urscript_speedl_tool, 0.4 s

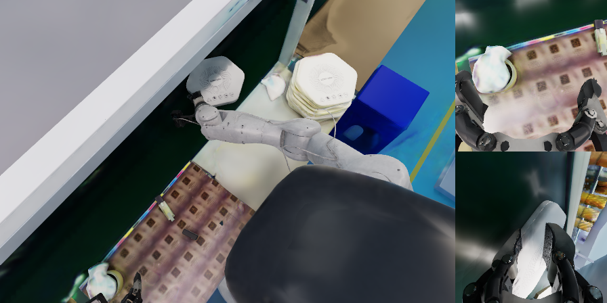R -142 955 547, -36 57 74, -25 -82 51, 27. L -319 811 -155, -46 59 66, 82 -2 58, 120. Camera 967, 0 95 30, 100 0 0

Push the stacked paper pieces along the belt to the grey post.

speedl(in_tool([-0.052, 0.015, 0.020, 0.00, 0.00, 0.00]), a=5) # right
rq_move(196) # right
speedl(in_tool([0.000, 0.000, 0.000, 0.00, 0.00, 0.00]), a=5) # left
rq_move(0) # left
